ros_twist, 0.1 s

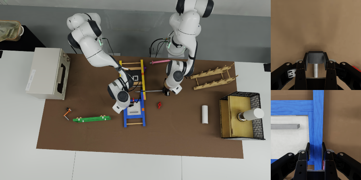R 616 -52 25, 1 0 -100, 9 -100 0, 28. L 469 262 21, 1 -9 -100, 100 7 0, 38. Camera 875 42 1449, -27 -1 -96, -4 100 0

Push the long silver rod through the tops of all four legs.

right_twist: {linear: {x: 0.000, y: 0.000, z: 0.000}, angular: {x: 0.00, y: 0.00, z: 0.00}}
right_gripper: {position: 0.000}
left_twist: {linear: {x: 0.004, y: -0.051, z: 0.000}, angular: {x: 0.00, y: 0.00, z: 0.00}}
left_gripper: {position: 0.000}
